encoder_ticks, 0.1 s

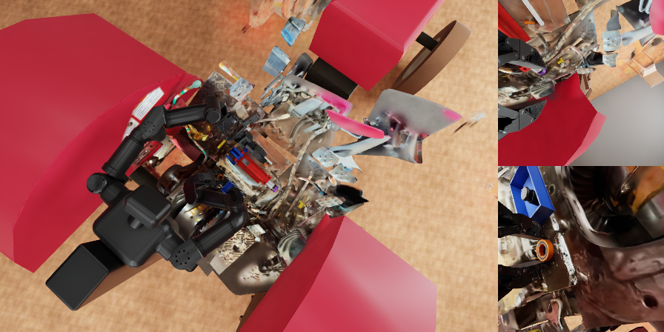R joints -79 -15 129 -118 49 62 86, 349 -52 28, 43 -24 -87, 49 87 0, 38. L joints 82 174 87 -44 133 54 -17, 546 -196 346, 0 -91 -43, -49 -37 79, 57. Camera 324 -289 1586, 12 10 -99, 66 -76 0
1144,1878,3517,704,2610,2751,3031,38,2985,4023,3036,1545,3557,2660,1860,57

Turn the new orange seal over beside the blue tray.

1143,1878,3516,704,2608,2749,3031,27,2985,4023,3036,1545,3557,2660,1860,57
